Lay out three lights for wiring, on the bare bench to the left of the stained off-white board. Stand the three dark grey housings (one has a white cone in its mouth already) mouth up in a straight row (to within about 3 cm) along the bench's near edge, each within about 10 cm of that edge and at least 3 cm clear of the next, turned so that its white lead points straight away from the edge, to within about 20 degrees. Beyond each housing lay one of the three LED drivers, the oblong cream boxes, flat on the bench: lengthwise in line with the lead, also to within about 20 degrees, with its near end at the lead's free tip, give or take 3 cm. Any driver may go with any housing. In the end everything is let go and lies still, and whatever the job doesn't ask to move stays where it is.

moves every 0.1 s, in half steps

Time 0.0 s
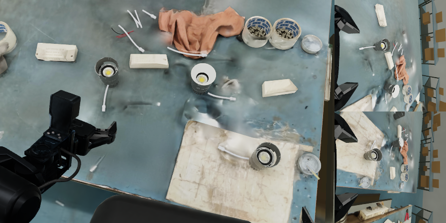C568 R591665265496557582600500505107e556640148 L463670319530561574592500462107e419662216

L528502495500508500500
L557504488500516500500
L596506480500528500500
L622506474499534502500
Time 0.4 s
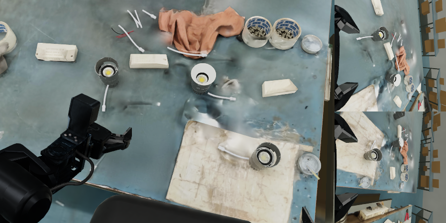C568 R591665265496557582600500505107e556640148 L476672316539561569587501450107e419663221

L637506472499538502500e494506580
L642506473500540500500e499506591
L634508477499540502500
L637506472499540502500
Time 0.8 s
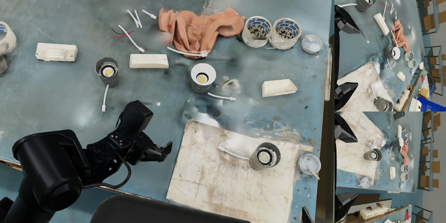C568 R591665265496557582600500505107e556640148 L503674310556563555570500429107e421664237

L640504472500540500500e536498597
L640504472500540500500e538490601
L635506475502538501500
L636504474502538501500
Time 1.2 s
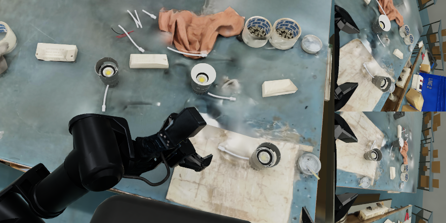C568 R591665265496557582600500505107e556640148 L531676304568563537548499412107e430662256

L638504470502540501500
L637504472502540501500e569458602
L631504475501536503500e570450596
L620504480502534504500
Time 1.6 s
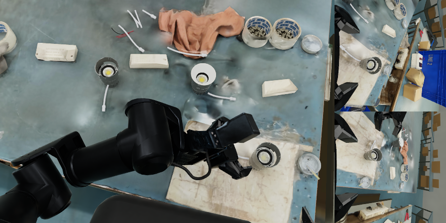C568 R591665265496557582600500505107e556640148 L558677298575564517523499403107e443655272

L593500483503526502500
L566502489503518502500
L532502495502510501500
L512498501e503488514
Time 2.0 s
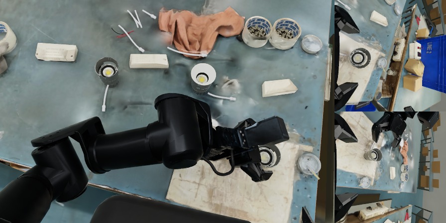C568 R591665265496557582600500505107e556640148 L569678295576565509512500401107e452650279

hold
hold
hold
hold
L512530501
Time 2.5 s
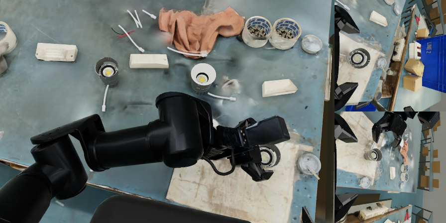C568 R591665265496557582600500505107e556640148 L570678296576564510512501401107e452649280

L526558501500498500500
L528574497
L529572493
L521554495
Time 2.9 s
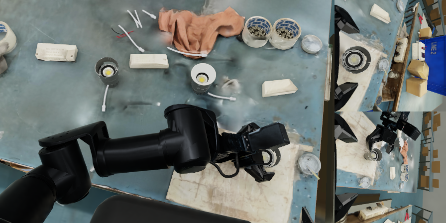C568 R591665265496557582600500505107e556640148 L575691297576564510513501401107e454650278

L513538495e509494504
L509516497498500499460e503492509
L502504501500500500460
L499500502500500500460
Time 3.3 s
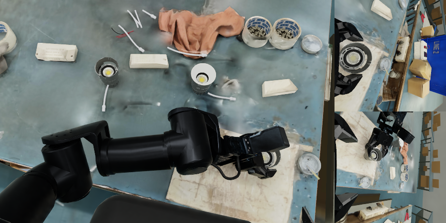C568 R591665265496557582600500505107e556640148 L576694296576564510513500401075e455650279

L500500500500500500460
L500500500500500500460
L500500500500500500460
L500500500500500500460
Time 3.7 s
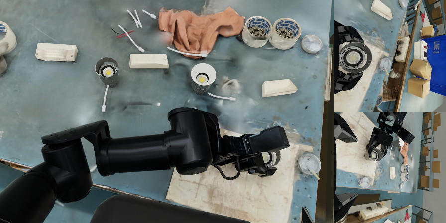C568 R591665265496557582600500505107e556640148 L576694296576564510513500401070e455649279

L500476500
L500450500
L506428502
L508424503
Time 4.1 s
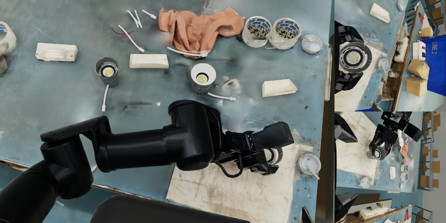C568 R591665265496557582600500505107e556640148 L575686296575566510513499401070e455648280

L507450500
L507476500e502490511
L504494498e500492507
L502496501
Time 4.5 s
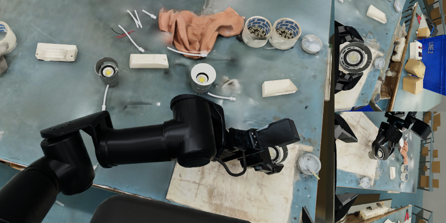C568 R591665265496557582600500505107e556640148 L576682296576565509513499401070e455646282

L501496503
L502496501
L503496499
L503494499
L503494499
L503496499
L502496501
L502496501
L503496499
L479496495501514498490
L454498493501526498490
L416502496504540501490
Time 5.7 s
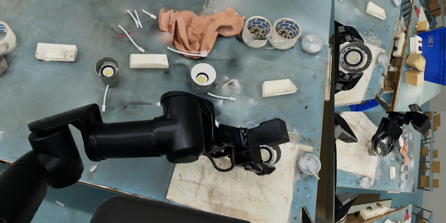C568 R591665265496557582600500505107e556640148 L570682294577564498499499400070e448644286

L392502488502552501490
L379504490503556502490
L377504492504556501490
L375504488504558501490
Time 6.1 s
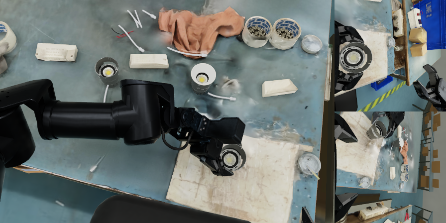C568 R591665265496557582600500505107e556640148 L546683290570564468458499409070e427633293

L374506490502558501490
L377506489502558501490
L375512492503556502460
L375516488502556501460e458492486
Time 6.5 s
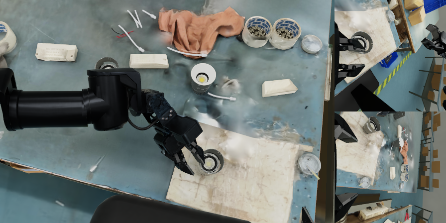C568 R591665265496557582600500505107e556640148 L524683287553564444427501432031e415626294

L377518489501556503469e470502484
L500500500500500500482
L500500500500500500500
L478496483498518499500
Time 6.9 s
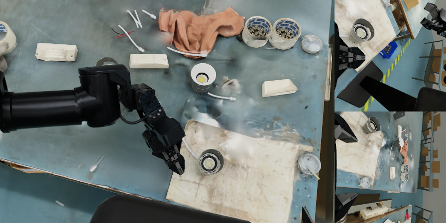C568 R591665265496557582600500505107e556640148 L514683284541564435415501447000e413627292

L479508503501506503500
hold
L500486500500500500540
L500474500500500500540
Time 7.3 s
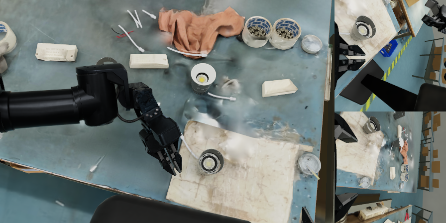C568 R591665265496557582600500505107e556640148 L511683285539564434414500450018e412626292

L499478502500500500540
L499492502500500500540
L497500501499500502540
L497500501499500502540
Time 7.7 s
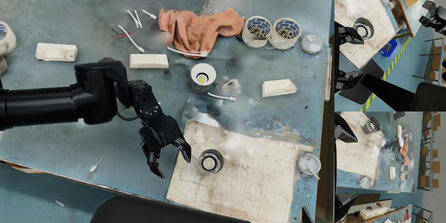C568 R591665265496557582600500505107e556640148 L511681285539564434413501450074e411625293

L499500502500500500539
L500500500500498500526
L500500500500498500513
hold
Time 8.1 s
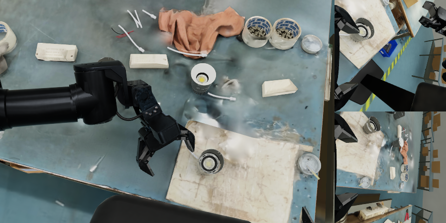C568 R591665265496557582600500505107e556640148 L511681285539564434414501449107e411625293

hold
hold
L515500506507488504500
L531500511512476511500
L553494519519462515500
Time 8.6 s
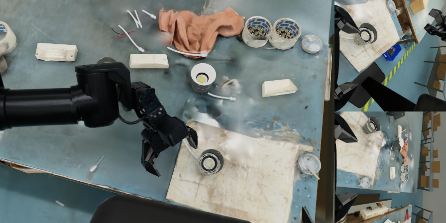C568 R591665265496557582600500505107e556640148 L515682287544570444422499437107e412624293

L571492524525452520500
L574486516523452523500
L572484515519454522500
L557486509513468516500
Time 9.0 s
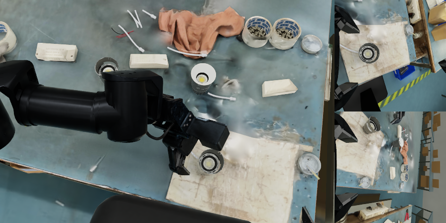C568 R591665265496557582600500505107e556640148 L528681292546584472449499414107e423624298

L543488505509478511500
L523494501504488505500
L512496496
hold
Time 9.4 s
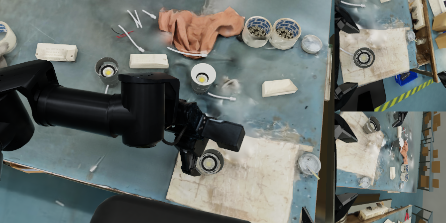C568 R591665265496557582600500505107e556640148 L532680293545587478455500410107e431626298

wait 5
L507528497
L513556492
L513572487499498502500
L513570487
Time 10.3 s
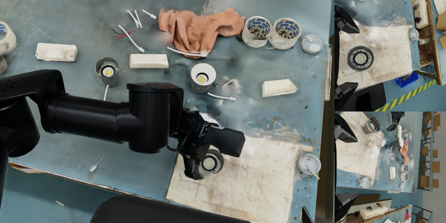C568 R591665265496557582600500505107e556640148 L535690292545587479457501410107e433630297

L511552491
L506536492
L505516496500500500460
L502506497500500500460
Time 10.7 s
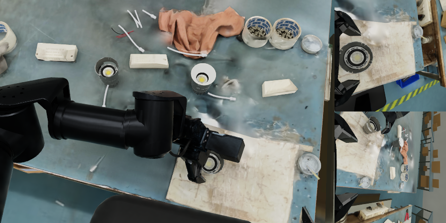C568 R591665265496557582600500505107e556640148 L536696291545587478457500410099e434633295

L501500498500502500460
L500500500500502500460
L500500500500500500460
L499500502501500498460
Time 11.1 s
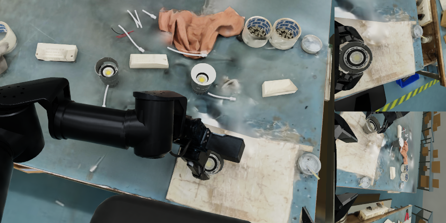C568 R591665265496557582600500505107e556640148 L536696291544587478456499410070e434633295

L502500501501500498460
L500476500
L499450502
L502432504
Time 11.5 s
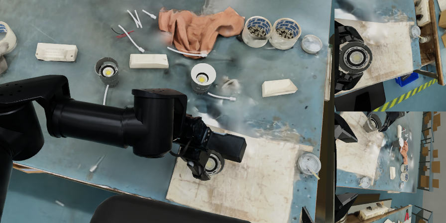C568 R591665265496557582600500505107e556640148 L536691290544587478457499410070e434631296

L504430508
L504456505
L504480505
L500496500
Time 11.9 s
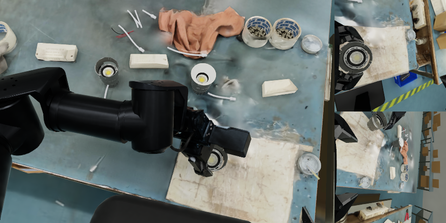C568 R591665265496557582600500505107e556640148 L536684291545587478457500410070e433628298

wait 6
L478500497500514500490
L455502491500528500490
L418508493502544501490
L396512490502556501490
